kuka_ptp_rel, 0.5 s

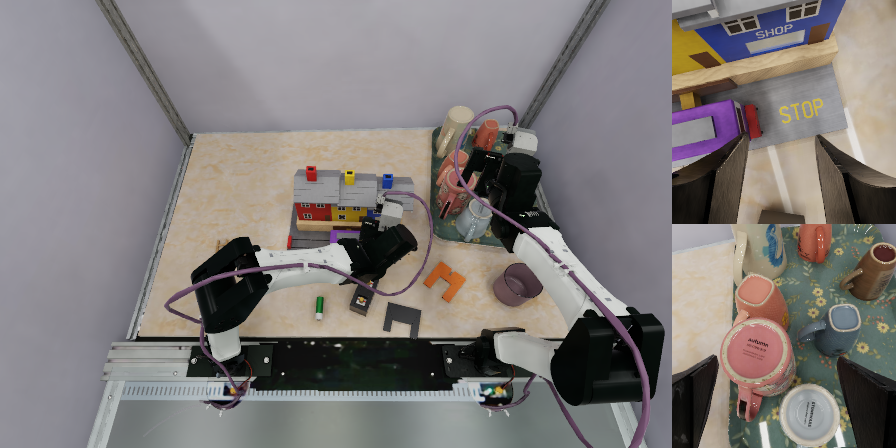R joints 3 70 48 2 14 9, 401 -319 213, 92 -19 -33, -22 -97 -8, 89. L joints -65 107 70 -12 -38 -34, 280 -65 87, 78 -21 -59, -27 -96 -1, 48. Camera -110 21 863, 50 3 -87, 0 -100 -3

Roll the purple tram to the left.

L: PTP_REL {A1 0.02, A2 0.13, A3 0.35, A4 -0.35, A5 -0.11, A6 0.18}
L: GRIP(48.2)
